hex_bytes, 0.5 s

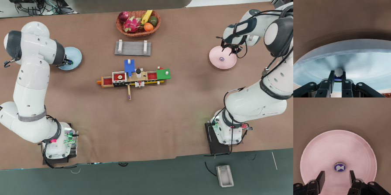R 559 1035 714, 0 100 0, 81 0 -59, 48. L -573 1101 679, 73 69 1, -1 0 100, 14. Camera 1121, 0 94 34, 100 1 0

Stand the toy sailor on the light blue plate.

8008008008008008006F27D77FF7DD800800800FFF
